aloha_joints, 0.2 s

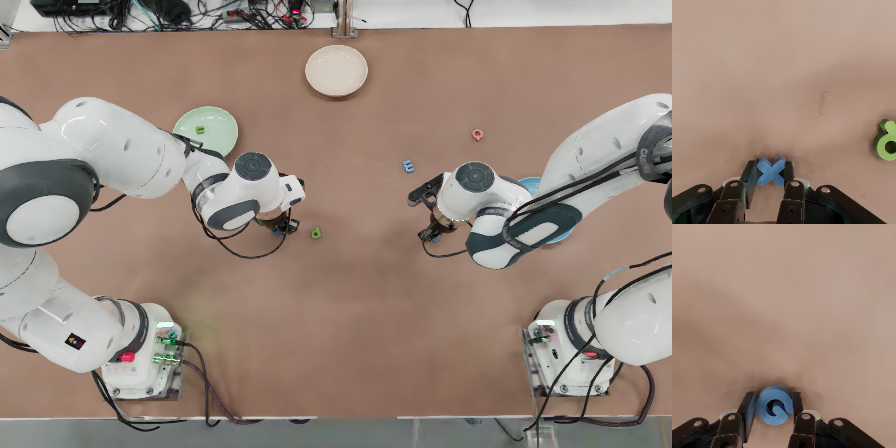R joints 26 13 18 -156 -22 168 32, 253 -229 17, 0 1 -100, 55 -84 0, 32. L joints -31 17 -17 -149 12 164 -40, 269 200 16, 0 0 -100, -32 -95 0, 23. Camera -89 30 1057, 34 1 -94, -1 -100 -1
[-0.539, 0.296, -0.290, -2.599, 0.213, 2.861, -0.702, 0.27, 0.451, 0.221, 0.312, -2.722, -0.388, 2.936, 0.560, 0.38]

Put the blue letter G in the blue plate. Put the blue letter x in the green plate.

[-0.520, 0.263, -0.316, -2.607, 0.186, 2.835, -0.682, 0.00, 0.388, 0.186, 0.385, -2.732, -0.324, 2.905, 0.496, 0.00]
